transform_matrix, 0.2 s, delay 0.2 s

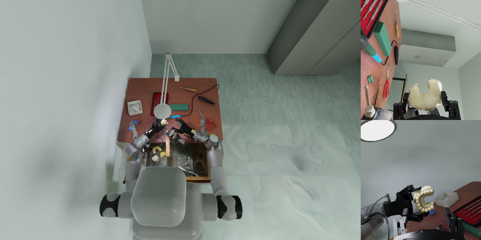R 459 -9 159, 38 90 23, 89 -28 -37, 70. L 470 78 161, 74 -67 -1, 12 12 98, 63. Camera 25 -49 1140, 43 1 -90, 1 -100 -1
right matrix: 0.266 0.887 0.376 0.459 -0.344 -0.277 0.897 -0.009 0.900 -0.368 0.231 0.159; gripper: 0.070
left matrix: 0.662 0.123 0.739 0.470 0.729 0.125 -0.673 0.078 -0.175 0.985 -0.007 0.161; gripper: 0.063

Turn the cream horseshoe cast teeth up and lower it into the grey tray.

right matrix: 0.281 0.895 0.347 0.457 -0.373 -0.232 0.898 0.008 0.884 -0.382 0.269 0.156
left matrix: 0.670 0.142 0.728 0.471 0.701 0.203 -0.684 0.071 -0.245 0.969 0.036 0.168; gripper: 0.023
